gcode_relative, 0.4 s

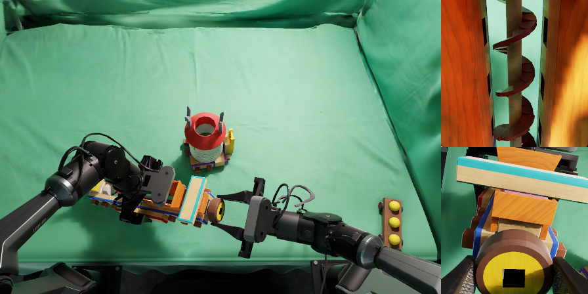R 142 -12 153, 26 90 -35, 96 -23 13, 51. L 186 141 99, -10 -32 -94, -96 28 1, 95. Camera 0 0 851, 38 -2 -92, -2 -100 1

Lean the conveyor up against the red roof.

T1 G91 G1 X3.3 Y3.2 Z-1.2 A-0.5 B0.4 C-0.5 S9.5
T2 G91 G1 X-1.1 Y-7.5 Z4.8 A-1.4 B-0.2 C0.3 S90.3
